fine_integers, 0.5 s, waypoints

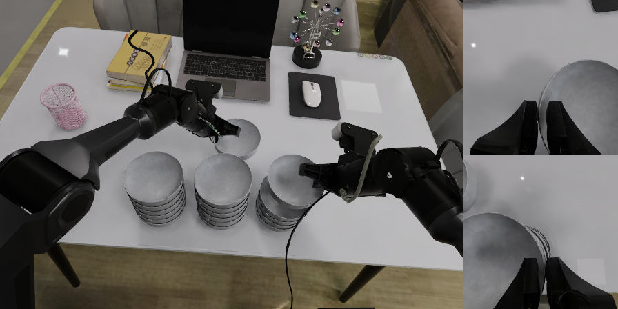R 284 -212 170, 38 16 -91, -11 -97 -21, 6. L 451 10 104, 41 -35 -84, -35 -91 21, 8. Camera -9 1 691, 56 -5 -83, 2 -100 7
28369,-21179,16968,-28922,2168,-5508,551,45079,1005,10424,27323,-4221,6907,772

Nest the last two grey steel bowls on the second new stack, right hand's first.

28404,-20492,14671,-29284,1087,-5158,0,45068,998,10415,27320,-4212,6898,0
